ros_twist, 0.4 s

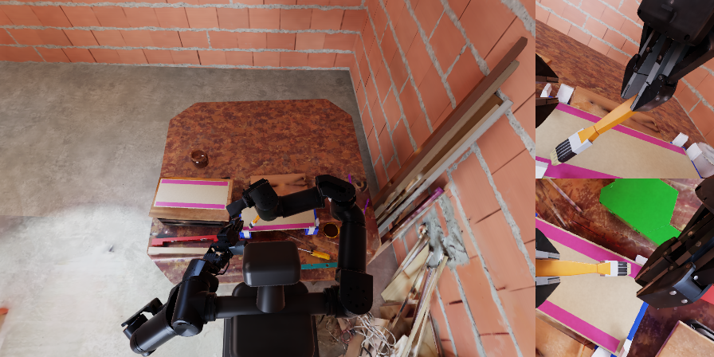R 392 19 199, 2 -8 -100, 90 44 -2, 17. L 361 122 172, 86 -39 -32, -47 -41 -78, 14. Camera -90 4 1328, 49 -1 -87, -4 -100 -1

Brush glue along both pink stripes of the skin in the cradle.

right_twist: {linear: {x: 0.000, y: -0.007, z: -0.028}, angular: {x: 0.00, y: 0.00, z: -0.01}}
right_gripper: {position: 0.000}
left_twist: {linear: {x: 0.000, y: 0.000, z: 0.000}, angular: {x: 0.00, y: 0.00, z: 0.00}}
left_gripper: {position: 0.015}
